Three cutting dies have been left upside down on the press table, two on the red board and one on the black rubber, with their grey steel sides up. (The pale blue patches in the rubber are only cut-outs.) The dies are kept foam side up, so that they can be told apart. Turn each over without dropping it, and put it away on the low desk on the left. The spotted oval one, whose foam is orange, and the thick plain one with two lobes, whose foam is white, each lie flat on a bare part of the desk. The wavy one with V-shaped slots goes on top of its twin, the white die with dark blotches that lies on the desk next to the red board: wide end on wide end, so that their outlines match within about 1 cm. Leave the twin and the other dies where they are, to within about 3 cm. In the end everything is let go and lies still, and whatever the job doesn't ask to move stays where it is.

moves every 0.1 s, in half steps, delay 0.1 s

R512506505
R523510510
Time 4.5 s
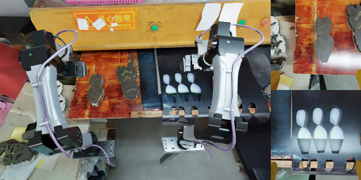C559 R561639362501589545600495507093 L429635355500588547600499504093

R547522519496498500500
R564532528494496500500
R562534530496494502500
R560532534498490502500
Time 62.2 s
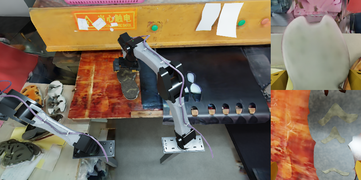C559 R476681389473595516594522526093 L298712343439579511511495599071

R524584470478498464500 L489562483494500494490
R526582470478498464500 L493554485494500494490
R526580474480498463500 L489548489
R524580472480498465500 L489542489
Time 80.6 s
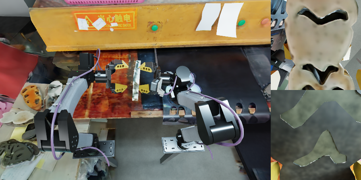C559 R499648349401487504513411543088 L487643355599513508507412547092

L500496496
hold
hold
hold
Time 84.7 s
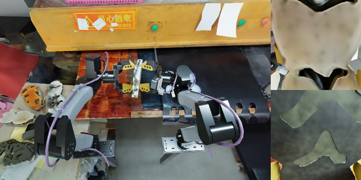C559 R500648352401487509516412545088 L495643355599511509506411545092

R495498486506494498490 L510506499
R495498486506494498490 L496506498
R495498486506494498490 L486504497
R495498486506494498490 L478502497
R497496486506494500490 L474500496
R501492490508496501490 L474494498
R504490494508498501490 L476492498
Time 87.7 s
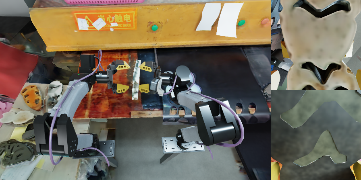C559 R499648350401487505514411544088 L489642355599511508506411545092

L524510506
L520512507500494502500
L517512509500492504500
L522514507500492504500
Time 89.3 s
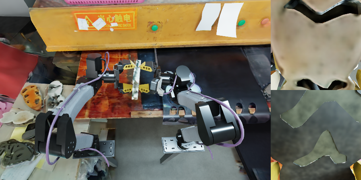C559 R499648350401487506514411544088 L496644356599511508506412546093

hold
L500496498
L500496496
L500496496
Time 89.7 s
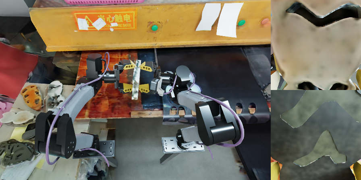C559 R499648350401487506514411544088 L496644356599512509506411546093

L500496496
L500496496
hold
hold
hold
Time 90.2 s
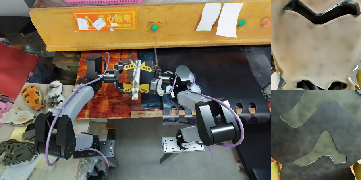C559 R499648350401487506514411544088 L496644356599511509506411545093

hold
L502500498
L504500498
L504500498
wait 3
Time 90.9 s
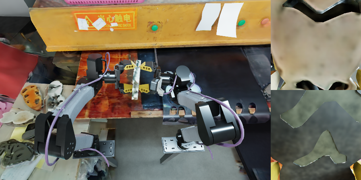C559 R499648350401487506514411544088 L497644355599511508506412546093

hold
L500500502502498500460
L500500502502498500460
L500498502504500500460
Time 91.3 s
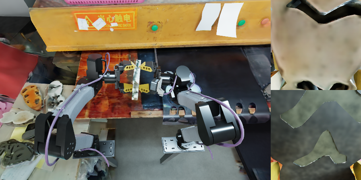C559 R499648350401487505514411543088 L497644355599512509506412548086

L500498502504500500460
L500498502504500500460
hold
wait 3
R500500500498500500514
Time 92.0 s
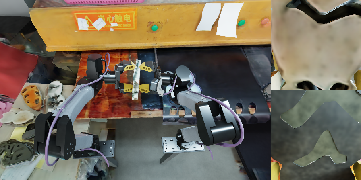C559 R499648350401487505514411543088 L497644355599512509506412548086

R500500500498500500507
R500500500498500500506
R500506502 L500494498
R500506502 L500494498
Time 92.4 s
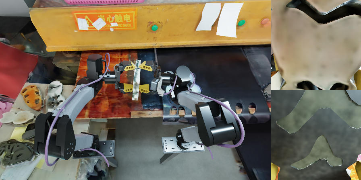C559 R499647350401487505514411543093 L497645356599512510506412547086

R500506502 L500494498
R506504500 L500494498
R514504501 L500494498
R528494506502504500500 L488492497
R541484511508508503500 L474492496
R545462521516516505500 L450492495502500500490
R542442527526524508500 L426492493500496502490
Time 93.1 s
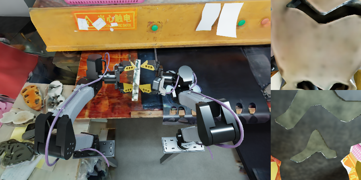C559 R502646351401486508516411543093 L495646356598513511507411545086

R532438524524522508500 L417478488508494505490
R528434530521524509500 L417464480518494505490
R522456530514520507500 L444462472516500501490
R524458530511522509500 L444468468514498503490
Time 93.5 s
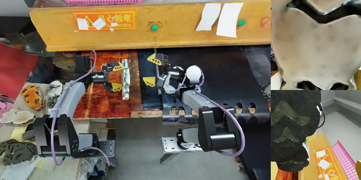C559 R507635354403480516524407526093 L478648359594522525510409541086

R526456530511522509500 L440472470514494505490
R526460528511522509500 L448466472514494503490
R524458526512520507500 L439466480516490505490
R524460524510520507500 L437470478516490507490
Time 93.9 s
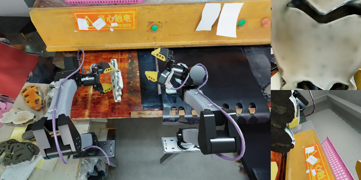C559 R510629356406475522529406518093 L468649358589530534518408535086

R522466524508518507500 L447466478512492505490
R518480523504514504500 L441468482512490507490
R512492523500510504500 L441472484510490507490
R511498521498510502500 L451474485506492502490
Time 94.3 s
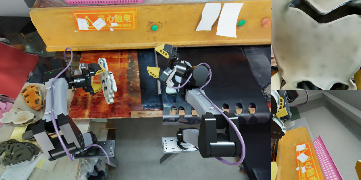C559 R512624357408471525532406511093 L457648358582538544527408528086

R509500521498508502500 L445478488506490504490
R507502518496508502500 L443480490505490508490
R507504518496506502500 L449478491504490504490
R507504518496506500500 L444480494504490506490
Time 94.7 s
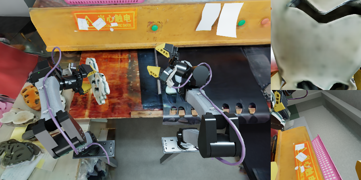C559 R512623357408471526533406511093 L442649358570548554541412525086

R507504518496506500500 L442484496503490508490
R505504518496506500500 L448484497502492506490
R503506514 L444486498501492508490
R501508510 L442488500501492510490
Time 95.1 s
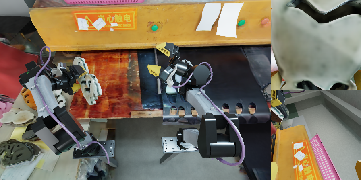C559 R513622358409470528534406510093 L432650358560555558551418525086

R501508508 L448488500499492508490
R500506504 L442492502499492512490
R500504502 L439494506499494514490
L441494506497494512490
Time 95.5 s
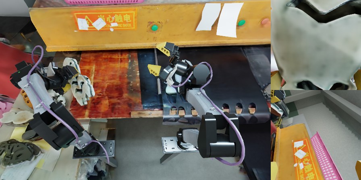C559 R513623359409471529533406510093 L419652359547565560563428528086

L437500510497494516490
L433504514497496518490
L435502516497496518490
L427506519497498522490
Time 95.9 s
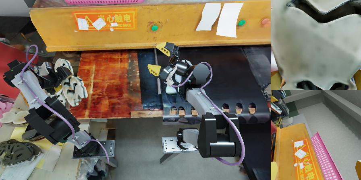C559 R513623360409471529533406510093 L408656360536573557572439533086

L422508521494498524490
L426508521494498524490
L424514523492500524490
L422518523490500525490
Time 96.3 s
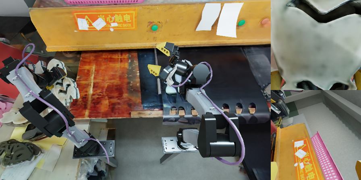C559 R513623360409471529533406510093 L398660363527580553580450535086

L424518523490500523490
L420524523488502525490
L420528525486504525490
L424528523484504525490
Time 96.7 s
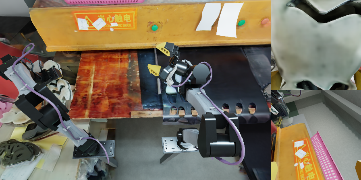C559 R513623360409471529533406510093 L386667366516588545587466536086

L424534525482506525490
L428538525478506525490
L430536523478506523490
L436542526479508521490
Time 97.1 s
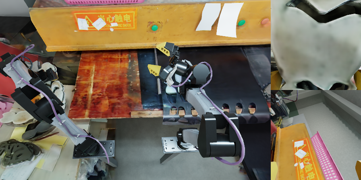C559 R513623360409471529533406510093 L376674369508593536591479535086

L442548524477510518490
L444548524475508518490
L446556522477506514490
L451558519481504513490
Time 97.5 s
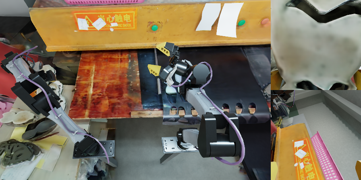C559 R513623360409471529533406510093 L366686375501597524595492529086

L453562515483502509490
L465538508487500507490
L467540512491498507490
L467544514496496506490
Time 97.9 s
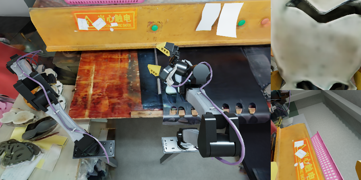C559 R513623360409471529533406510093 L361697378500598518596495526086

L463558520498496506490
L467546516498494504490
L469554514498494504490
L471554512498494504490
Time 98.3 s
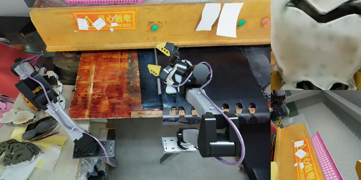C559 R513623360409471529533406510093 L358706380500598518597496525086

L467560516498494506490
L471542512498494506490
L475542508498494504490
L480536505498494504490
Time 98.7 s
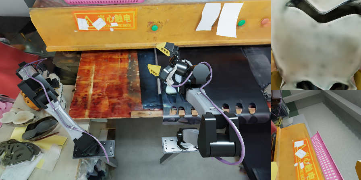C559 R513623360409471529533406511093 L356717383500598517597496525086

L480534507500494504490
L482530505498494504490
L484528501498494504490
L488522499498494502490
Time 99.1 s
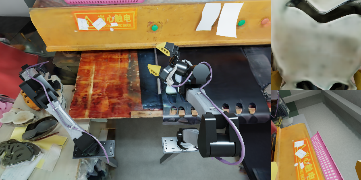C559 R513623360409471529533406511093 L354723384499598518597497525086

L488516497498494502490
L492516495496492502490
L495520492496492500490
L497516490494492500490
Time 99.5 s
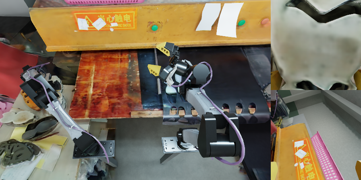C559 R513623360409471529533406511093 L353725385498598519597498525086

L497520488494492500490
L499524486494492498490
L501522486494492498490
L503520484492492497490
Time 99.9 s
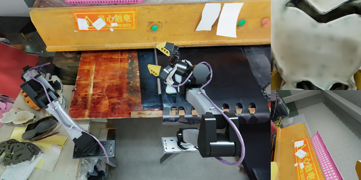C559 R513623360409471529533406511093 L353726386496598520597498525086

L503518482492492497490
L503516482492492497490
L503516482492492497490
L505516482492492495490
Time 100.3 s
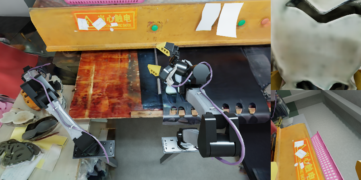C559 R513623360409471529533406511093 L353727386496598520597499525086

L505514484492494495490
L503512486492494497490
L503506488494494498490
L503500490496496498490
